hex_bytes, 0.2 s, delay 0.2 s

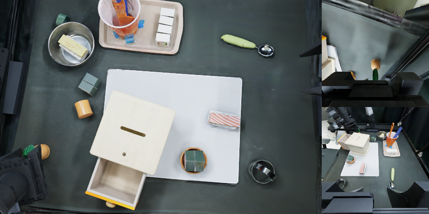R 288 527 137, -76 65 5, 6 0 100, 74. L -313 628 -18, -5 96 28, -98 0 -19, 43. Camera 705, -1 99 13, 100 1 0

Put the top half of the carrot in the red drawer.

8008008008008008000127FB7FD8067FD7F2802FFF
